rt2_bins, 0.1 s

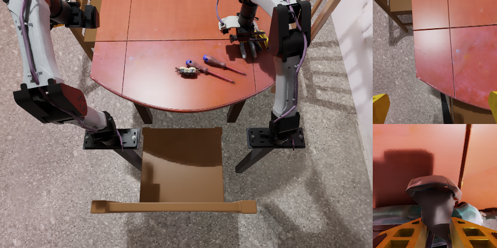R 431 -205 45, 2 0 -100, 100 7 2, 21. L 279 348 301, 46 -2 -89, -3 -100 0, 94. Camera -259 9 866, 34 2 -94, 0 -100 -2

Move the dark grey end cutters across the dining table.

0 132 147 127 132 126 110 255 128 128 128 128 128 128 0
